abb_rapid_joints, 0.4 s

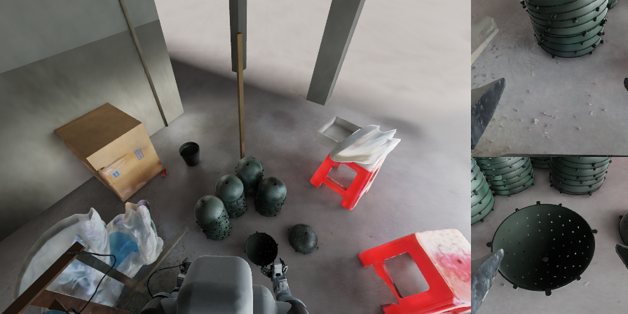R joints -114 72 29 123 13 -13 3, 310 -215 237, 82 12 -56, 14 -99 -1, 101. L joints 116 -73 -30 -124 -10 15 -3, 300 226 232, 81 -9 -59, -14 -99 -4, 101. Camera -42 -58 1530, 66 4 -75, 3 -100 -3
T_ROB_R: MoveAbsJ [-113.6,71.6,28.7,122.9,12.6,-12.9,2.6], vmax, fine, tool0;
T_ROB_R: g_MoveTo 101.4;
T_ROB_L: MoveAbsJ [115.7,-72.6,-30.2,-123.9,-10.0,15.2,-3.3], vmax, fine, tool0;
T_ROB_L: g_MoveTo 101.4;

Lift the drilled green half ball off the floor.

T_ROB_R: MoveAbsJ [-113.7,68.6,31.4,121.2,16.2,-9.5,-2.9], vmax, fine, tool0;
T_ROB_R: g_MoveTo 50.2;
T_ROB_L: MoveAbsJ [114.5,-69.3,-28.0,-123.8,-7.2,16.4,-1.0], vmax, fine, tool0;
T_ROB_L: g_MoveTo 50.0;
